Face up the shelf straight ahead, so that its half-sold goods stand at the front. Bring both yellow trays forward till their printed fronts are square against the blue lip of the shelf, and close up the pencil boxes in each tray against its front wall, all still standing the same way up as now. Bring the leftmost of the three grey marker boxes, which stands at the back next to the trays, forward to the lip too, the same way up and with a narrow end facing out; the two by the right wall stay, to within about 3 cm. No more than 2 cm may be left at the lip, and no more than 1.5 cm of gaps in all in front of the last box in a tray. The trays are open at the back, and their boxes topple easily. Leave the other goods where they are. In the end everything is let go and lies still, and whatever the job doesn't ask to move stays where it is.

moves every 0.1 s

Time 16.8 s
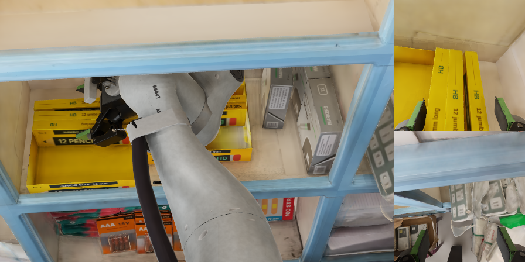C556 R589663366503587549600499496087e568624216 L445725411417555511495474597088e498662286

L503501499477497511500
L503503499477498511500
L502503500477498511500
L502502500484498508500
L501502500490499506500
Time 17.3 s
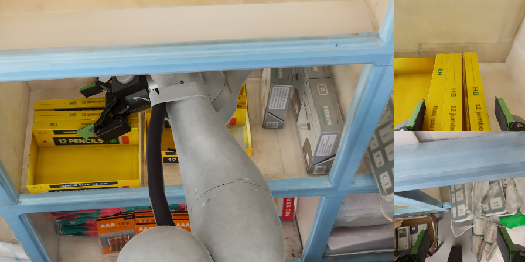C556 R589663366503587549600499496087e568624216 L446725411412547497495497600088e497663297

L501501499495499504500
L501500497496500504500
L501500497497500504460
L500501497498500503460
L499501498498500503460
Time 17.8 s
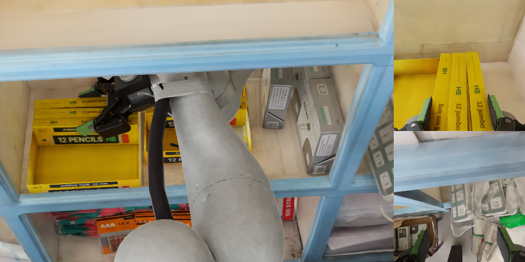C556 R589663366503587549600499496087e568624216 L446725411411545494494501600072e497663299

L498502500499500502460
L497502501500500502460
L497502501500500502460
L497502501500500502460
L497502501
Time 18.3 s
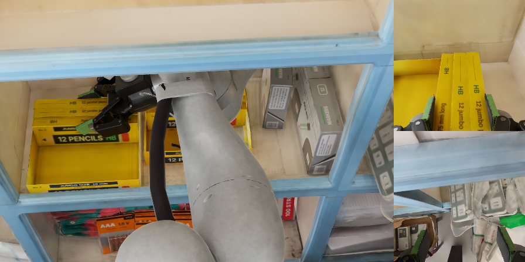C556 R589663366503587549600499496087e568624216 L447725411411544494494501600065e497664299

L497502501
L497502501
L497502501
L497498501
L497494501
L497495501
L497495501
L498495501
L497495501
L497495501
L497495501
L498495501
L498495501
L499495501
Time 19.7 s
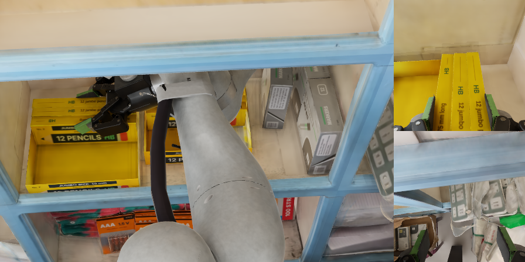C556 R589663366503587549600499496087e568624216 L446725411410543494494501600065e497665299

L500496500
L501497500
L502498499
L502499499
L502500498
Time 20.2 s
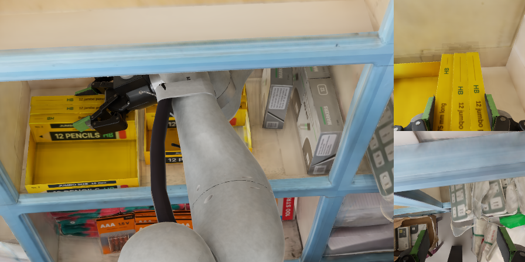C556 R589663366503587549600499496087e568624216 L445723411410543494494501600065e497665298

L503500498
L503500498
L504500483
L504500469
L504501466
L502501457501499499490
L501502452
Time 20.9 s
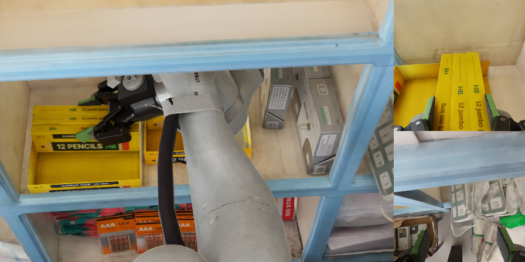C556 R589663366503587549600499496087e568624216 L448722404409541495495502600065e498665291

L499504456501497497490
L499505457501497497490
L498505461501497497490e499490469
L498506464501496496490e498490472
L497506467501496497490
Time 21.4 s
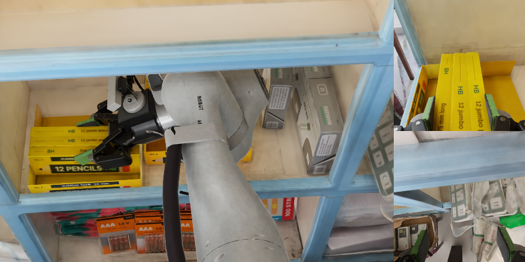C556 R589663366503587549600499496087e568624216 L448722392409541494494502600064e499664280

L497506472501497497490
L497506477501498497490
L497507480501498497490
L497507482501498497490
L497507483501498497490
